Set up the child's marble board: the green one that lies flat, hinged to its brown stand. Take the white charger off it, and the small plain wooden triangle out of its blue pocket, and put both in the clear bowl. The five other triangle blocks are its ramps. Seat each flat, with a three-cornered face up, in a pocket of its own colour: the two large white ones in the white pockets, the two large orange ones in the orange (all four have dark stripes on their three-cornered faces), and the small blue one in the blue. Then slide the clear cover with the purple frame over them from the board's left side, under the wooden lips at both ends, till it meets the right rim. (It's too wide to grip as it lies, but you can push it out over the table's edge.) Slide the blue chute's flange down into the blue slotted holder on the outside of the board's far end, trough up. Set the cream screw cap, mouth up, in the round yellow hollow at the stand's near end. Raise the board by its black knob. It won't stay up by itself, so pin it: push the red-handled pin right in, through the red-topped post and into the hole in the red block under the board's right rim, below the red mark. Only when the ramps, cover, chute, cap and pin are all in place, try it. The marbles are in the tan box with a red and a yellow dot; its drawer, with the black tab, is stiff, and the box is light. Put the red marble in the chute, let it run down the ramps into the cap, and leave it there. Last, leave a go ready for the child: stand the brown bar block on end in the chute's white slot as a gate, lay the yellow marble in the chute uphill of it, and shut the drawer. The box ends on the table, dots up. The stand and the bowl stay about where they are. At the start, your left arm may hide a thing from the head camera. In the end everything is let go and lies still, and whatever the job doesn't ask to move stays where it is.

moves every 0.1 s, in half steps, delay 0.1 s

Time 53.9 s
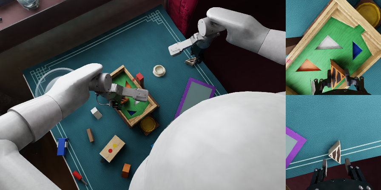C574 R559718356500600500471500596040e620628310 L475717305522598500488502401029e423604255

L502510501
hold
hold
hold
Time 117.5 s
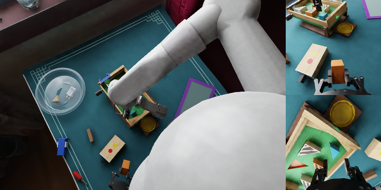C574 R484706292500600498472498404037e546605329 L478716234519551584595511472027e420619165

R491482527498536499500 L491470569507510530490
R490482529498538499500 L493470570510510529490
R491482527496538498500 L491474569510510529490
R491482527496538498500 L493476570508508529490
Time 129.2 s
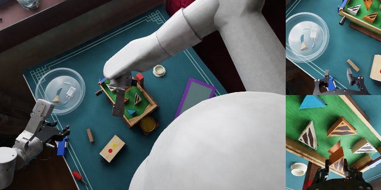C574 R481711321500598517401498515029e541595327 L423685275516586548594502465040e414598170

R503516499501496498490 L495508482495496496500
R500508500 L497506488
R500504500 L498504490
Re507510504 L500502496
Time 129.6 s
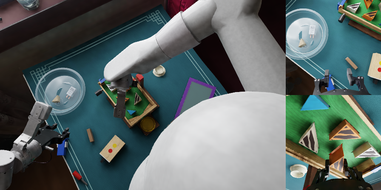C574 R481713321501598518401499513029e541598327 L423686273517587547594500466040e415595170

Re507510504 L499502497
L501502498
hold
hold
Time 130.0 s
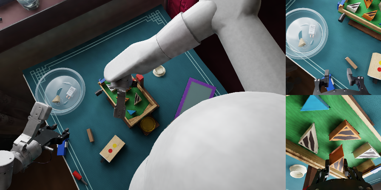C574 R481713321501598518401499513029e541599327 L423686272517587547594500466040e415595170

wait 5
R501500498504502497490
R499502497506502496490
R497506496
R501510498
R500510500e507522504
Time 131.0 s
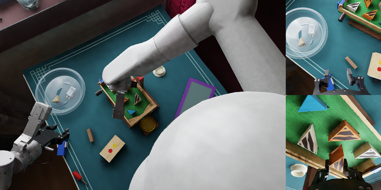C574 R481714321503598520401500514029e540600326 L423686272517587547594500466040e415595170

R500510500e507524504
R502514496
R501514498
R498510499
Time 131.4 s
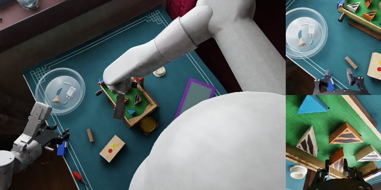C574 R481716321503598520401500514029e541603327 L423686272517587547594500466040e415595170

R501504498
Re504510502
Re504508502
R500502496
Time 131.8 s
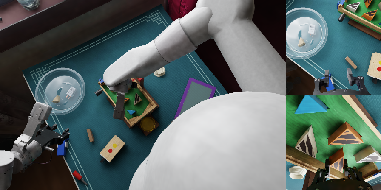C574 R481716321503598521401500514029e541604327 L423686272517587547594500466040e415595170

R499502497
hold
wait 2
R498500499500500500514
R501500498500500500511
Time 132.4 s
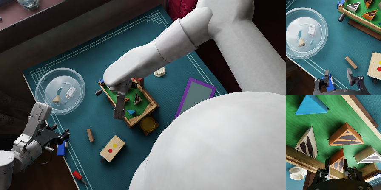C574 R481717321503598521401500514031e541604327 L423686272517587547594500467040e415595170

R501500498500500500507
hold
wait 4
R500478500
R500456500
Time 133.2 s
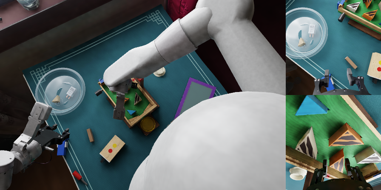C574 R481716320503598520401500514038e542604327 L423686272517587547594500467040e415595170

R515436492496502503533
R535430479489504504533
R547450472487506505522
R553472470486508506506
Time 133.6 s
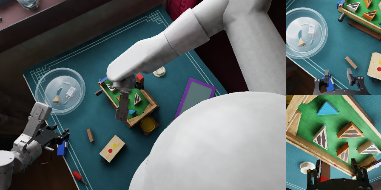C574 R487705316502599515401500516068e549597330 L423686272517587547594500467040e415595170

R558484464482506505500
R534488481489504504500
R534496481491506505500
R547502467486506506500
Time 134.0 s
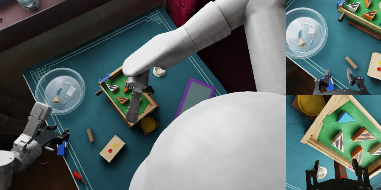C574 R496703309500600505402499520070e561596333 L423686272517587547594500467040e415595170

R560506460482506505500
R541506475488506501500
R539508475488506503500e551520500
R549512464484506506500e567524499
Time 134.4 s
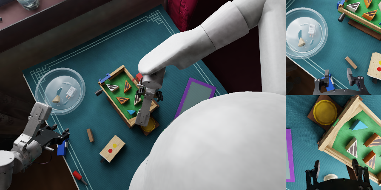C574 R505703303496600495403498524070e572598334 L423686272517587547594500467040e415595170

R560514458482508505500
R538508476488504501500
R538510476488504501500
R550514466485506504500
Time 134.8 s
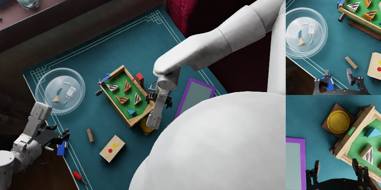C574 R514705296493598484404497528070e585602333 L423686272517587547594500467040e415595170

R563518457482508505500
R539512475490506502500
R539514475488504501500
R548518466485504504500
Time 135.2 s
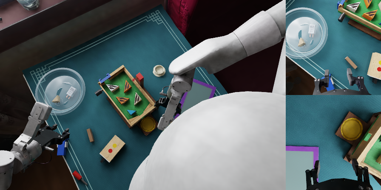C574 R523708289489596475405497531070e596604330 L423686272517587547594500467040e415595170

R562522459483508503500
R536512476490506502500e554520475
R536518476490506502500e551524474
R544528464485506504500
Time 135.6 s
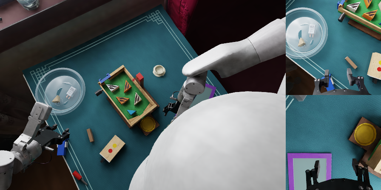C574 R531711284486594468406498534070e606606326 L423686272517587547594500467040e415595170

R555532460483506503500
R537522478488506501500
R529522485491506500500
R525524485493504501500e526518479
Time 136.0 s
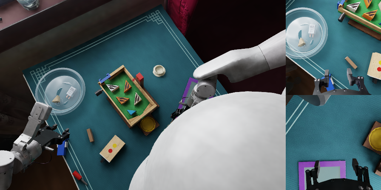C574 R539716278482590460407499538070e614609321 L423686272517587547594500467040e415595170

R528524485494502499500e526520479
R522520482494502499500
R517516488496502500500
R514512494
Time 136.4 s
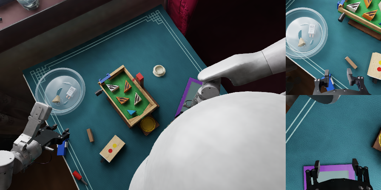C574 R543720275481588456408500539070e617611318 L423686272517587547594500467040e415595170

R514510494497502501500
R512510493
R514512494496502500500
R512510493
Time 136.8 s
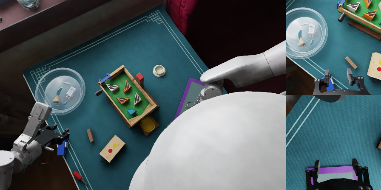C574 R545722273480587455408500540070e618612317 L423686272517587547594500467040e415595170

R508508497e509508491
R504504500e509508491
R503502499
hold
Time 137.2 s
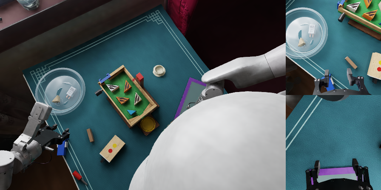C574 R546723273480586454409500541070e619613316 L423686272517587547594500467040e415595170

hold
hold
R502518501
R500536500
R500538496
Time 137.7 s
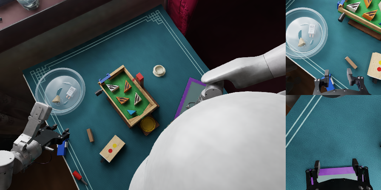C574 R546725273479586454409500541070e619614316 L423686272517587547594500467040e415595170

R504532493
R505518503
R509506513
R515502529
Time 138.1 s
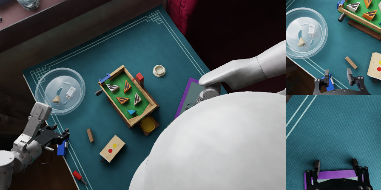C574 R547730273480586453409500540070e616616318 L423686272517587547594500467040e415595170

R516500544
R517502551
R517500551
R517500551
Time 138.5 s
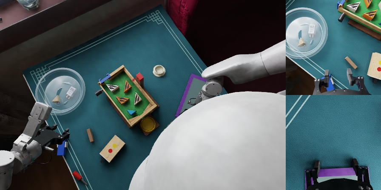C574 R551730280480586453408501540070e618614317 L423686272517587547594500467040e415595170

R517500553
R517500553
R517500551
R517500551
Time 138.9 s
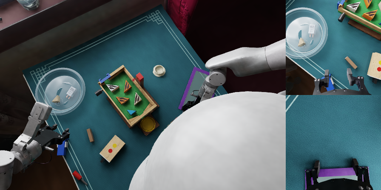C574 R554730289480586453408501540070e620613316 L423686272517587547594500467040e415595170

R517500551
R515500547
R514500540
R512500535e505504494
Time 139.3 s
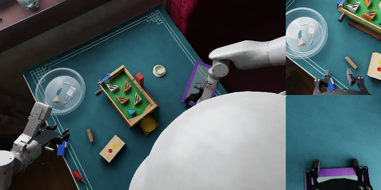C574 R558730297480586453408501540070e620612315 L423686272517587547594500467040e415595170

R507500521
R508502511
R507500512
R507500517
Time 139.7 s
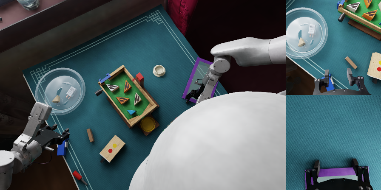C574 R559730301480586453408500540070e621612315 L423686272517587547594500467040e415595170

R505500518
R505500518
R505500518
R502500514
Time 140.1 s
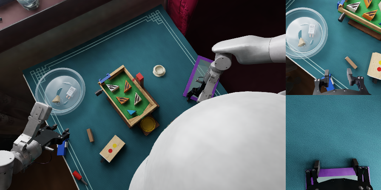C574 R561730304480586453409501540071e621612315 L423686272517587547594500467040e415595170

R500500509
R499500506
R499500506
R499500506
R499500506
R500500504
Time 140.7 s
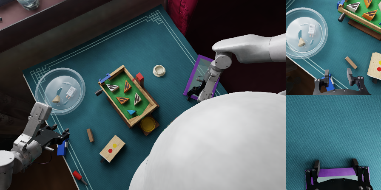C574 R561730305480586453409501541071e621612315 L423686272517587547594500467040e415595170

hold
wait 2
R497484496
R495470491
R515454510505502504460
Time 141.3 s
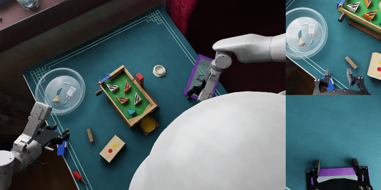C574 R561729305480586454408501540071e623611313 L423686272517587547594500467040e415595170

R539444530509506509460
R554460540513512509472
R556478541513512509491
R558486537513512511500
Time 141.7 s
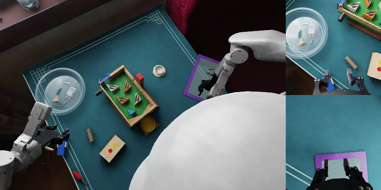C574 R569720311474588461410493544032e631605304 L423686272517587547594500467040e415595170

R540492526508510506500
R542494527510510507500
R547492536516512512500
R556494536517516511500
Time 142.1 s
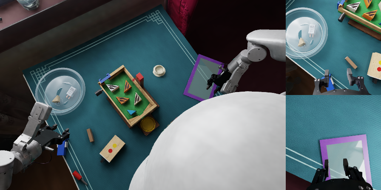C574 R578719318465589471414482548031e637602295 L423686272517587547594500467040e415595170

R557498534519518511500
R558502537523520516500
R558506533523522518500
R553508528523522518500e505482485
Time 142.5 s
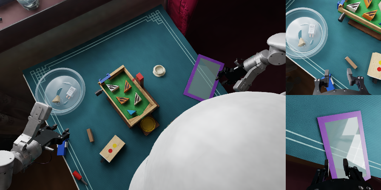C574 R588718327452588492424464554031e640599287 L423686272517587547594500467040e415595170

R548510526523520516500e500484496
R549516517522518513500
R547516518523518516500
R541516520525516517500
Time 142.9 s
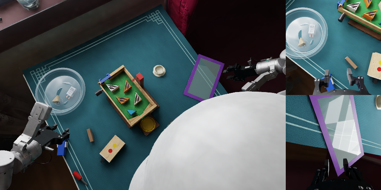C574 R597719335441579517439443555031e641598286 L423686272517587547594500467040e415595170

R535518519525514517500
R532520516525512517500
R523524511526512515500
R515530505524510514500
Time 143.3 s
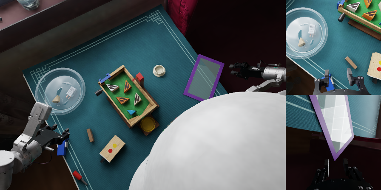C574 R604721343434563541455423546031e637603295 L423686272517587547594500467040e415595170

R498540490523508516500
R488550474522508515500e459602529
R481550462511504510500e482580496
R493540461505506504500
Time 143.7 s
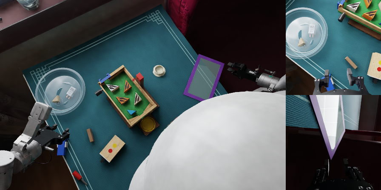C574 R602727345431543559470410530031e627620306 L423686272517587547594500467040e415595170

R493526474505504504500
R486518484505502504500
R488514488503502504500e503520484
R492512489503504504500
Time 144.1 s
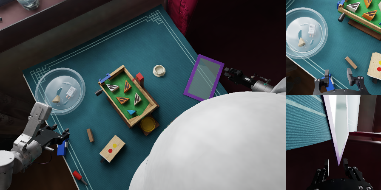C574 R599730343431538562473408527031e626627305 L423686272517587547594500467040e415595170

R497514488504504502500
R493514488505504504500
R497510488
R504508487
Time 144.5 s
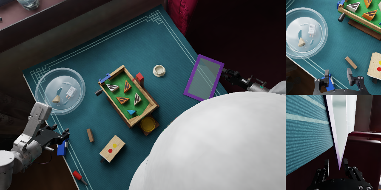C574 R597731342432534565476406524031e626630301 L423686272517587547594500467040e415595170

R504502493
hold
R502502496
R502502496
R500500496
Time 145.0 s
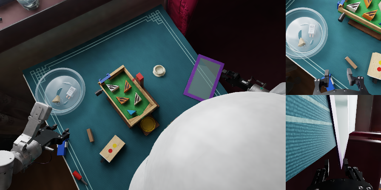C574 R598732341432534565476406524031e627631300 L423686272517587547594500467040e415595170

R500500496
hold
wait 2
R488500503
R474500507
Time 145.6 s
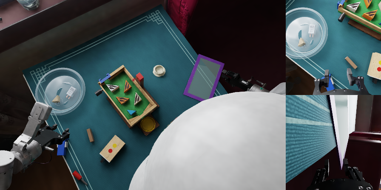C574 R597732341432534565476406525031e627631301 L423686272517587547594500467040e415595170

R466496515
R467494517
R475496515e508494493
R481496511e510498489
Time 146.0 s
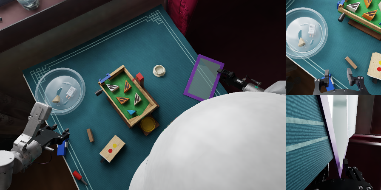C574 R591732343432534565476406525031e627630301 L423686272517587547594500467040e415595170

hold
R502502496
R502502496500498500469
R501502498500498500469
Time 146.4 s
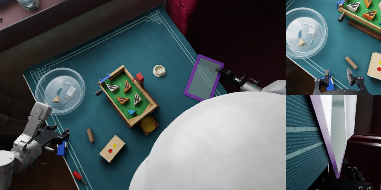C574 R590732344432534565476406524025e628629300 L423686272517587547594500467040e415595170

R499502497500500500482
R500504496498500499489
R500504496498500499489
R500504496498500499489
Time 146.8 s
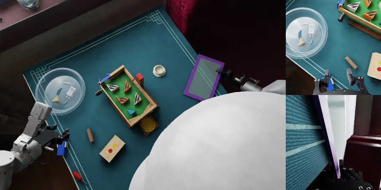C574 R590731344432533565476406523012e628629300 L423686272517587547594500467040e415595170

R499482497503500504490
R496460498507500508490
R497452501508500511490
R498454499506502510493
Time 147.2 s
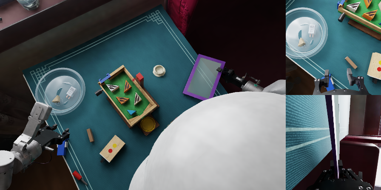C574 R589724345430526566481404519005e629627300 L423686272517587547594500467040e415595170

R501474498
R500490500e509494491
Re507500490
R504502495
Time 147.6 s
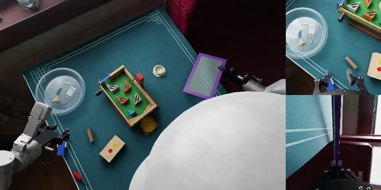C574 R589721345430524567483403517005e630625299 L423686272517587547594500467040e415595170

R503502495
hold
hold
hold
R472484493501494503496 L517502502498498486490
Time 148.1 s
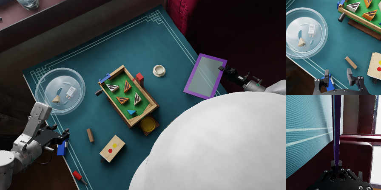C574 R589721344430525567483403518005e631625299 L423686272517587547594500467040e415595170

R447472485503488504496 L535504506496494471490
R462476497503494504496 L523502507498496481494
R462474497503494504496 L523500507498496481500
R445468489505490504496 L534500508496494471500
